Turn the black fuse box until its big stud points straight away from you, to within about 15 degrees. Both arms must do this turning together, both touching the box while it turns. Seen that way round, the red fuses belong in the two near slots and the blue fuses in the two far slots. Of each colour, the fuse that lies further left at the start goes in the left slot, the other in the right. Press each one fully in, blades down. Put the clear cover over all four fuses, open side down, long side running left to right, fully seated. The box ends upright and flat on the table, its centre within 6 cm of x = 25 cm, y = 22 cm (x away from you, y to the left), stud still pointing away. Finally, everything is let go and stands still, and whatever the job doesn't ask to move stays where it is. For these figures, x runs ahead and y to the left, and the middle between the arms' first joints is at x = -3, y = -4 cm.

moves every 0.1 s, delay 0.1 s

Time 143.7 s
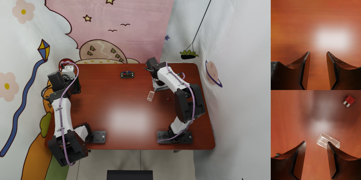C563 R538722362528595514504513401043 L414706362500566576600500499033

R523496475500519522500
R521495478502519522500
R521495480503518522500
R519497483504517521500
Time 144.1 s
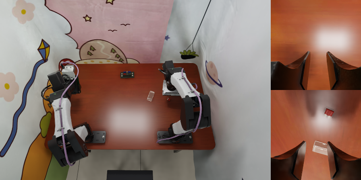C563 R549724356514599509480511403043 L414706362500566576600500499033

R518499485505516520500
R511504490504514519500
R505507494503512518500
R498510499502509517500
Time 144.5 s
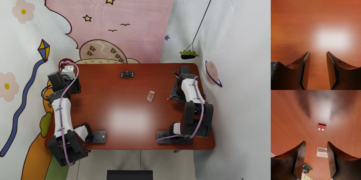C563 R557727352502600508461508408043 L414706362500566576600500499033

R494511501502507516500
R492509501501505514500
R493505499500504511500
R494502498500504509500
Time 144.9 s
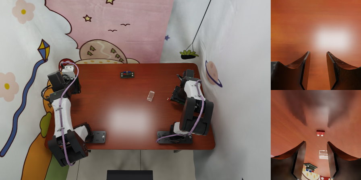C563 R557732352493599508455504411043 L414706362500566576600500499033

R495502496499503508500
R495503494498504508500
R495504493497504508500
R495503493497504508500
